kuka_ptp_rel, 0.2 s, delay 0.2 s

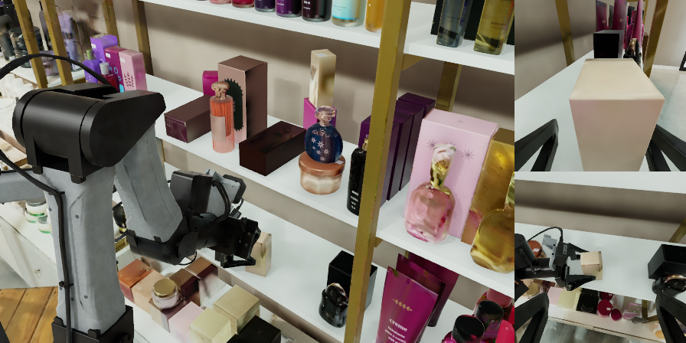R joints 18 100 21 48 6 3, 366 -147 -62, 84 17 -51, 20 -98 0, 96. L joints -21 190 120 62 51 7, 507 -87 -254, 29 -95 -9, -96 -29 0, 77. Camera -127 -621 487, 65 54 -53, 64 -77 -1

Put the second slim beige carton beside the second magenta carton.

R: GRIP(98.2)
L: PTP_REL {A1 0.03, A2 0.11, A3 0.36, A4 -0.21, A5 -0.02, A6 0.00}
L: GRIP(78.3)
